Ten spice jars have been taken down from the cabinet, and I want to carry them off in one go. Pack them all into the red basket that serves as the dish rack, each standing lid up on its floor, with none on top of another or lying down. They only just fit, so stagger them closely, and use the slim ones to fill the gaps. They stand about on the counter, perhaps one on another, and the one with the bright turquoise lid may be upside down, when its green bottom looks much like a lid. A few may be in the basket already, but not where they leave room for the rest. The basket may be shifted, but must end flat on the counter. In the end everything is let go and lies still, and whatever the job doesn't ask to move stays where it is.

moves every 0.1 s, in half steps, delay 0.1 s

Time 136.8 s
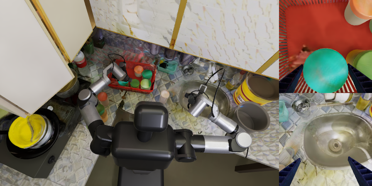C562 R609766384530573561590500456103e634720300 L472797438509592538597500477097e426734363

L500476498502502496500
L498470500502502494500
L500470498500502494500
L498470498502500496500
L500478500502500496500
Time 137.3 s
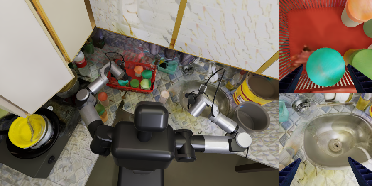C562 R609766384530573561590500456103e634720300 L472791438513591539597496476097e423732362

L500482492507506484500
L495480488515508469500
L493482484516508467500
L499480480519510471500
L499488486513506481500
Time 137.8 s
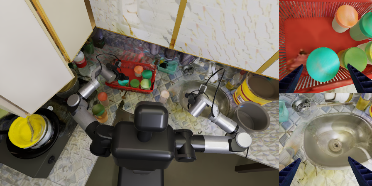C562 R609766384530573561590500456103e634720300 L472785436534581548593480469097e411734354

L498496490506504492500
L502498496
hold
hold
hold
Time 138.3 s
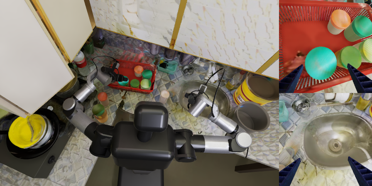C562 R609766384530573561590500456103e634720300 L472784435540577550591475466097e406735349

L502500496e498502498
L506500490498502496500e498508496
L509502480498506494500e496514492
L513502471498510492500e493522486
L514498463496514492500e491528482
L514494455498514490500e491532478
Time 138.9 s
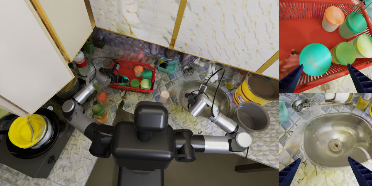C562 R609766384530573561590500456103e634720300 L475784429547576545587470460097e404739346

L512490451499516486500e486536469
L503488446499518486500e484540463
L493482446501516486500e484540457
L485478443505516486500e481542449
L475476441507516488500e481540443
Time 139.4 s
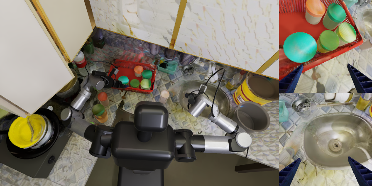C562 R609766384530573561590500456103e634720300 L475779415563568538574461446097e401749336

L465474440509514490500e483538437
L455472438514512491500e482536429
L445474437516510493500e482530421
L439476435518508497500e484524419
L435478433518508501500e488518416
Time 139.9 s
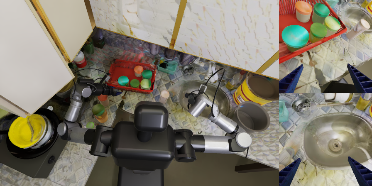C562 R609766384530573561590500456103e634720300 L463772398572558538564465432097e396757318

L432480429518506505500e490512416
L432484429518504509500e492506416
L436488429517506513500e496498420
L441490431515504517500e498492424
L447490433513504517500e500490428
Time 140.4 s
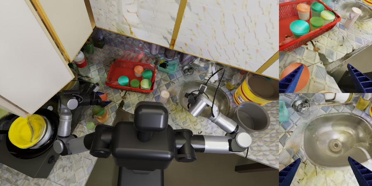C562 R609766384530573561590500456103e634720300 L448768382570558542562480424097e395759299

L453492436511504517500e503486434
L459494444509504518500e503484442
L467496450507504518500e504484452
L476498459505502514500e504486462
L484498469502502510500e503490472
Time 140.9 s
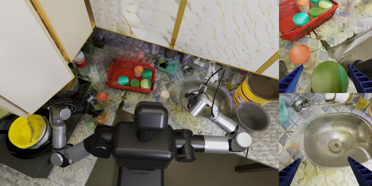C562 R609766384530573561590500456103e634720300 L437766366562564546561498421097e395756284

L491500482500502506500e501492486
L496500492e500496496
hold
hold
hold
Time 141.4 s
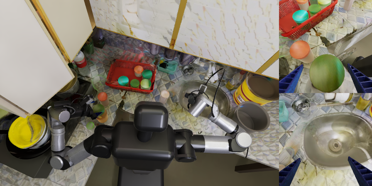C562 R609766384530573561590500456103e634720300 L435766364560566545560500420097e396755280

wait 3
L502508500500500500506
L502514500500500500506
L502518498
L502516498e503492482
L502514500e501488480
L504512498
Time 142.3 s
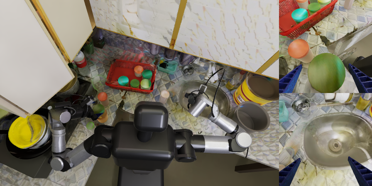C562 R609766384530573561590500456103e634720300 L436770363560566545560500420102e397755278

L502510498
L500510500
L500510500
L500510500
L500510502
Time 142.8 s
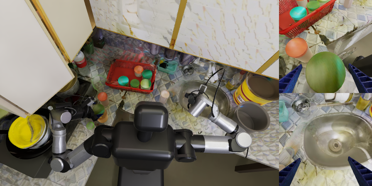C562 R609766384530573561590500456103e634720300 L436772363560566545560500420102e397755276

L502510502
L502510500e502496492
L500510500e502496490
L500510500
L500510500
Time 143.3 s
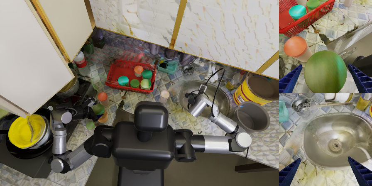C562 R609766384530573561590500456103e634720300 L436774363560566545560500420102e398755275

L500510500
L500510500
L500506502
hold
hold
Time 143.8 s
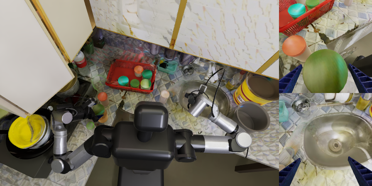C562 R609766384530573561590500456103e634720300 L436775363560566545560500420102e399756275

hold
L500502500500500500460
L500502500500500500460
L500500500500500500460
L500500500500500500460
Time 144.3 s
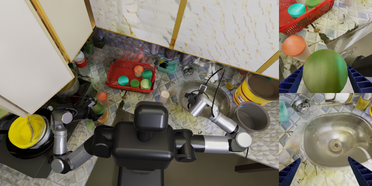C562 R609766384530573561590500456103e634720300 L436776363560566545560500420088e399756275

L500500500500500500460
L500500500500500500460
L500488500
L500476500
L500470502
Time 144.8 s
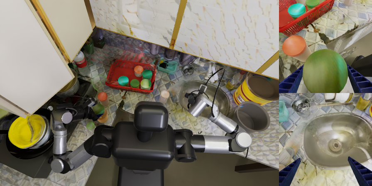C562 R609766384530573561590500456103e634720300 L436774363560566545560500420088e398755275

L500470502
L500480500
L498492500
hold
hold
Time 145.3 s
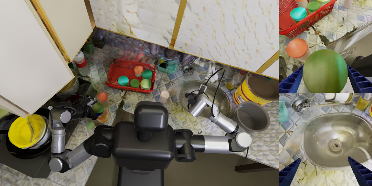C562 R609766384530573561590500456103e634720300 L436770363560566545560500420088e396753277

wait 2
L502498504e500502502
L508500510e499506512
L515504517498498496490e497512522
L523506527496500494490e496518534
L532506536496500492490e496522548
L540506542496500492490e497526558
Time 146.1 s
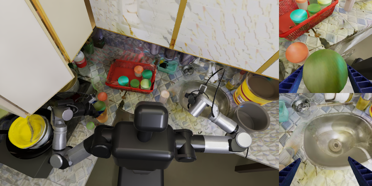C562 R609766384530573561590500456103e634720300 L440770369562565544561495421088e396756285

L548504548496500492490e499524568
L555502553494500492490e500520578
L561498557494500494490e502516588
L565494559494502498490e507510596
L571490557494502500490e509500600
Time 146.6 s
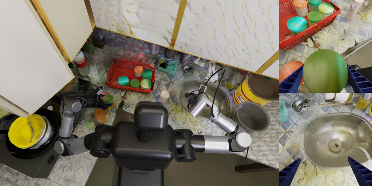C562 R609766384530573561590500456103e634720300 L454771383565564541561487422088e396760305

L573486559496500502490e513492599
L573482557498498504490e517484599
L571476557500496508490e521476597
L569472555502494510490e523466595
L565470551505494512490e526458589
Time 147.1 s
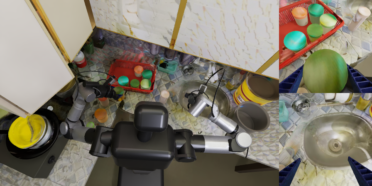C562 R609766384530573561590500456103e634720300 L472766398560568542566489425088e401755330

L558466549507492512490e528452581
L552462547509488512490e528446573
L546460546511488511490e527442563
L540458542513488511490e527442555
L532458540514486509490e526444545
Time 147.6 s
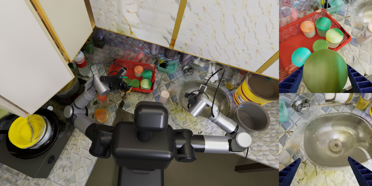C562 R609766384530573561590500456103e634720300 L485756411547570554574501433088e407743348

L526458535514486509490e524448535
L520460531514488507490e521452529
L515462527514490505490e517458521
L511468521512492503490e513466515
L509476516508494504490e511474511
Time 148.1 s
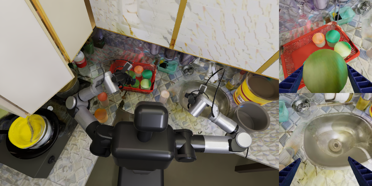C562 R609766384530573561590500456103e634720300 L490746418537565566581513442088e412732355

L504486510504496502490e506484508
L502494504e502494502
L500500502
hold
hold
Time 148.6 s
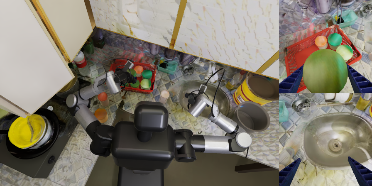C562 R609766384530573561590500456103e634720300 L490744419536564568582514444088e414729357

hold
L498502506500496498490e502500502
L499510516494490496490e508500506
L497522528488484495490e519500513
L496534542484474491490e527498519
L492546550477466489490e535496522
L489556557476460491490e543494526
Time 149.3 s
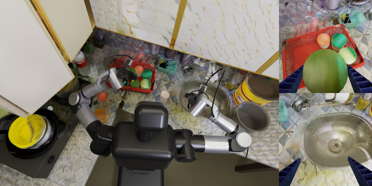C562 R609766384530573561590500456103e634720300 L489751428527570566592502460088e419728360

L481562561478452495490e549492528
L473568561478448497490e555490527
L463566560482444501490e557488525
L451560556488440505490e561484523
L443550553494440508490e561482521
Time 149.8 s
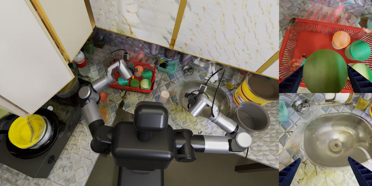C562 R609766384530573561590500456103e634720300 L482767442501580560600495504088e431726366

L432536549501440512490e561482517
L426518544507442514490e561480513
L424500538511446513490e557480509
L425484532515450513490e550482506
L433474525517456513490e544484504
